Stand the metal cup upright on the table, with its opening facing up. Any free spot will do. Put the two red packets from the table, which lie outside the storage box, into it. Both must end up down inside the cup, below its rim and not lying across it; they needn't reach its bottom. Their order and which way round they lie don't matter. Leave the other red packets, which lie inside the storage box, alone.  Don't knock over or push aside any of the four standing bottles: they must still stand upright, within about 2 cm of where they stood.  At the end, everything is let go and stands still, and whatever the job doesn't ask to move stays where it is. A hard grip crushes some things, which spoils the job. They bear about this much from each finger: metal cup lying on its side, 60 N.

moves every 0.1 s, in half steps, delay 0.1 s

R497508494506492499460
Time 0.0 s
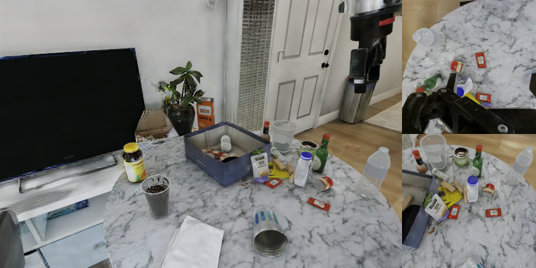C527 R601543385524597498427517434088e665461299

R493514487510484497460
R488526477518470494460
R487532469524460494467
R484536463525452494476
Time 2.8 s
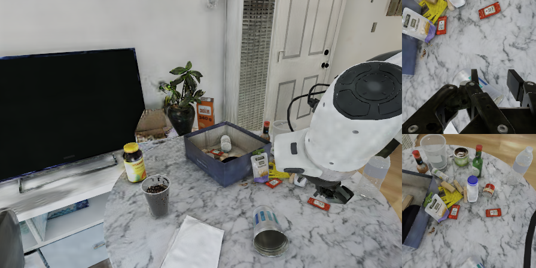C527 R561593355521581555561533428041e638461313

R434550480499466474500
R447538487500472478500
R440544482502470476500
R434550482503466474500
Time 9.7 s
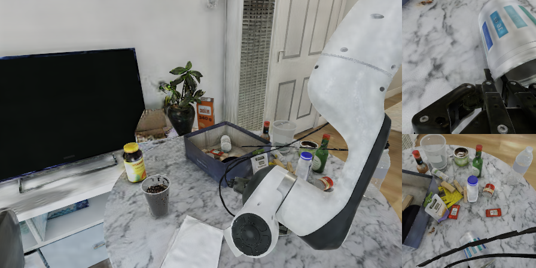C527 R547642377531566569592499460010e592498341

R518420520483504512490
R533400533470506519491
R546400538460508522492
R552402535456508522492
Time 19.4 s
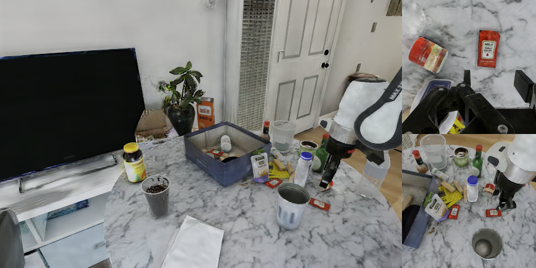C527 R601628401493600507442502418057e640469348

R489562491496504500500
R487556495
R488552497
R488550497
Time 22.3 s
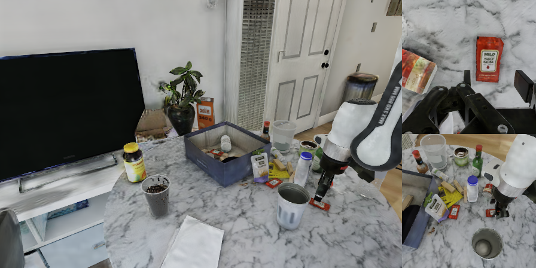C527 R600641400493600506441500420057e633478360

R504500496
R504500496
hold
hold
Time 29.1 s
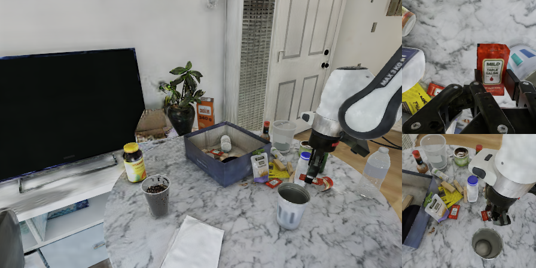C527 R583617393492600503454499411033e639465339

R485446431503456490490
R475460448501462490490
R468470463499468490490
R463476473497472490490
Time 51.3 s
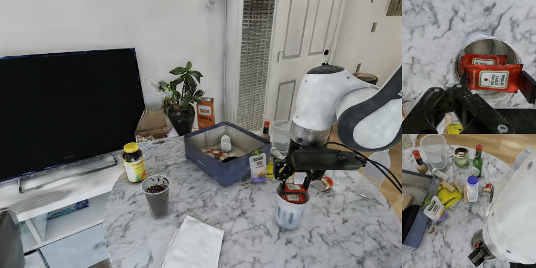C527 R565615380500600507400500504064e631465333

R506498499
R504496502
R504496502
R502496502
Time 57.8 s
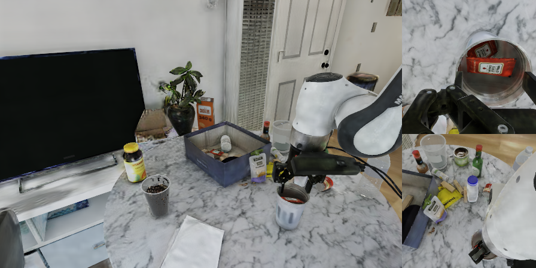C527 R567619380501600507400501504075e630466335

R498414500
R500410502
R502416502
R504446502
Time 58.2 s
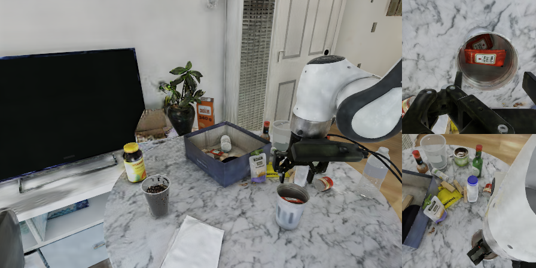C527 R566609380501600508400501505075e635463329

R506472499
R506492497
R504502498
hold
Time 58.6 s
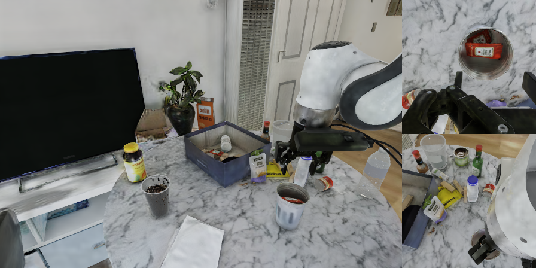C527 R566603380501600509400501505075e639462324

hold
hold
hold
hold
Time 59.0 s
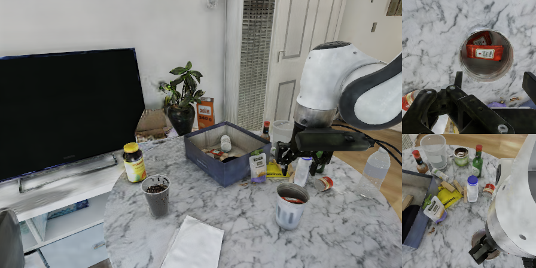C527 R566603380501600507400501504075e639462324

hold
hold
hold
hold
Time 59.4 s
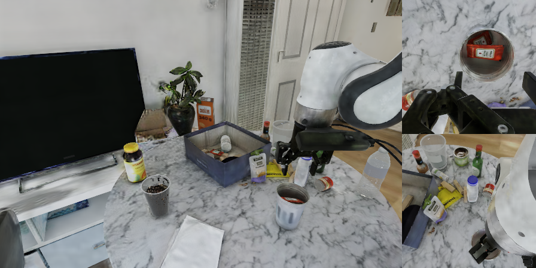C527 R567603380501600507400501504075e639462324

hold
hold
hold
hold
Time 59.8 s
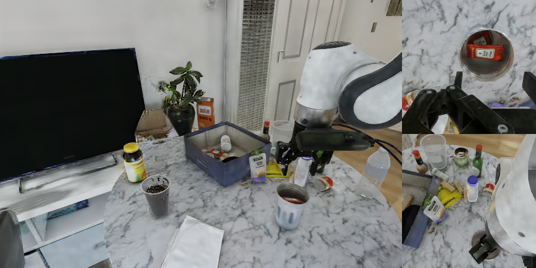C527 R567603380501600507400501504075e639462324

hold
hold
hold
hold
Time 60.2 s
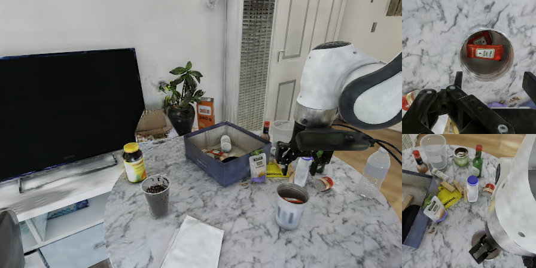C527 R567603380501600507400501504075e639462324

hold
hold
hold
hold
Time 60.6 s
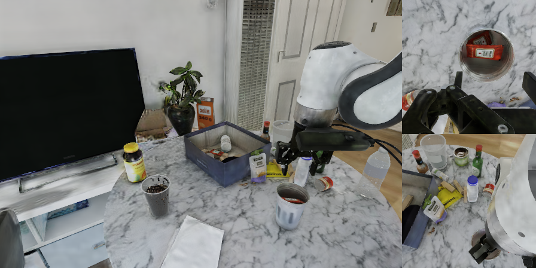C527 R567603380501600507400501504075e639462324

done
